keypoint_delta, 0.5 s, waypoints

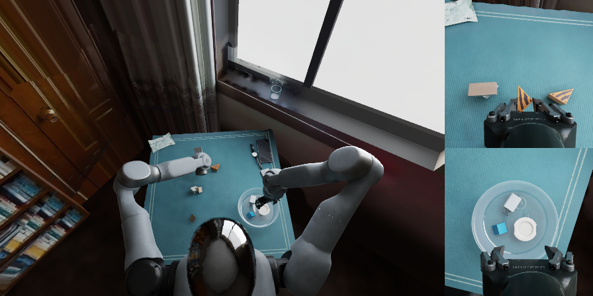R 189 1229 449, 0 100 0, 95 0 30, 77. L -152 1299 705, -8 91 40, 98 1 18, 28. Camera 1357, -2 84 55, 100 2 0

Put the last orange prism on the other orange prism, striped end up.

R501500500492499499501501502 L553480519497500495531500509
